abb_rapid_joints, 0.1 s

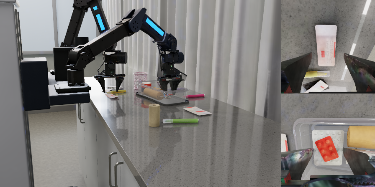R joints 21 153 123 -63 9 13, 457 -106 47, 0 -20 -98, -13 97 -19, 67. L joints -31 112 42 -21 -1 -129, 220 118 35, -1 0 -100, -99 -14 1, 68. Camera -118 -1252 311, 34 92 -20, 94 -35 0
T_ROB_R: MoveAbsJ [21.3,152.8,123.0,-63.2,9.4,12.7], vmax, fine, tool0;
T_ROB_R: g_MoveTo 66.8;
T_ROB_L: MoveAbsJ [-30.8,112.0,41.8,-21.2,-0.5,-128.8], vmax, fine, tool0;
T_ROB_L: g_MoveTo 67.6;

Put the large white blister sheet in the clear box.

T_ROB_R: MoveAbsJ [21.5,153.9,122.7,-61.4,10.7,13.6], vmax, fine, tool0;
T_ROB_R: g_MoveTo 50.8;
T_ROB_L: g_MoveTo 68.5;
